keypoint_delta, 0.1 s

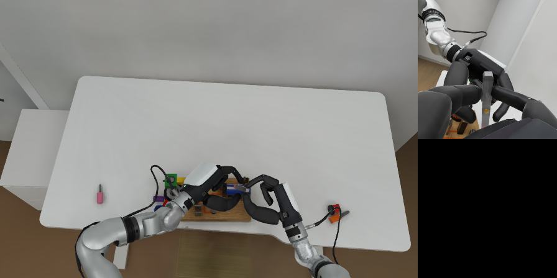R 100 935 323, -96 -4 29, 28 -40 87, 11, tips -11 98 187, -10 125 189, -17 98 120, -37 101 116, -58 103 121. L 85 985 346, 88 47 3, 16 -36 92, 27, tips -6 82 198, -5 124 201, 5 92 124, 26 97 121, 46 101 126. Camera 1193, 0 89 45, 100 0 0

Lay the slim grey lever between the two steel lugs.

R500500500503496510496505490t500500500i500500500 L500500501500500496502497504
